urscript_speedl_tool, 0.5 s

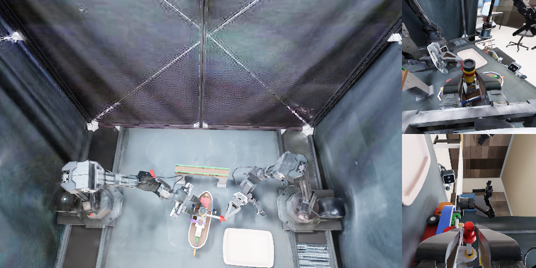R 126 1151 165, -58 -1 -81, -1 -100 2, 14. L 16 1105 182, 86 26 -44, -46 0 -89, 29. Camera 1251, 1 90 44, 100 -1 0

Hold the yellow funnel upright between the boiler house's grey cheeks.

speedl(in_tool([0.000, 0.000, 0.000, 0.00, 0.00, 0.00]), a=5) # right
rq_move(255) # right
speedl(in_tool([-0.012, 0.000, 0.003, 0.00, 0.00, 0.00]), a=5) # left
rq_move(255) # left
